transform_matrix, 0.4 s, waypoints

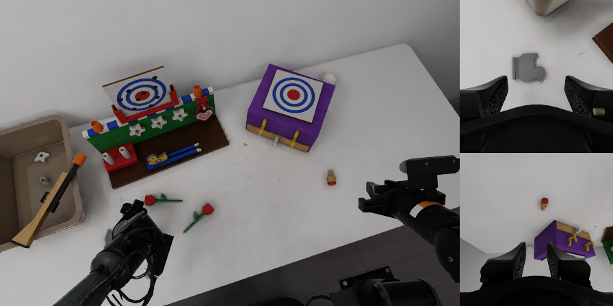R 199 -342 199, 58 -14 -80, 21 98 -2, 30. L 292 203 67, 26 40 -88, 85 -52 1, 73. Camera 130 -7 767, 37 -11 -92, -30 -96 0
right matrix: -0.787 0.211 0.579 0.199 0.160 0.977 -0.140 -0.342 -0.595 -0.018 -0.803 0.199; gripper: 0.030
left matrix: 0.453 0.852 0.264 0.292 0.750 -0.524 0.404 0.203 0.482 0.015 -0.876 0.067; gripper: 0.073

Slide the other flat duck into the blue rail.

right matrix: -0.788 0.212 0.578 0.199 0.159 0.977 -0.141 -0.342 -0.595 -0.020 -0.803 0.199
left matrix: 0.433 0.869 0.237 0.286 0.770 -0.494 0.404 0.211 0.469 0.008 -0.883 0.055
